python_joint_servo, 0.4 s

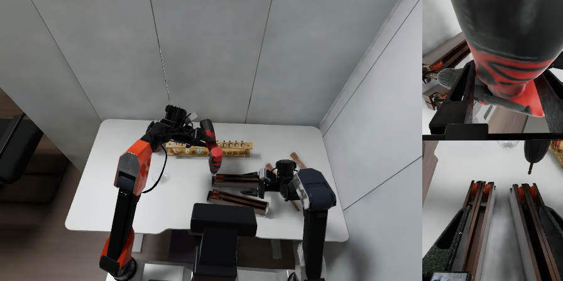R joints 6 122 -41 -39 74 -46, 329 -109 113, 4 97 -24, 100 -4 1, 64. L joints -19 129 -115 34 -53 -32, 440 40 232, 11 -88 -46, -15 -47 87, 52. Camera -92 4 1042, 56 3 -83, 8 -100 1
right.servo_j([0.098, 2.131, -0.723, -0.689, 1.290, -0.796])
right.gripper.move(0.064)
left.servo_j([-0.332, 2.253, -2.007, 0.588, -0.927, -0.558])
left.gripper.move(0.052)

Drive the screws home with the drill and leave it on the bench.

right.servo_j([0.116, 2.078, -0.759, -0.487, 1.207, -0.843])
right.gripper.move(0.065)
left.servo_j([-0.306, 2.229, -2.221, 0.998, -0.823, -0.263])
left.gripper.move(0.013)
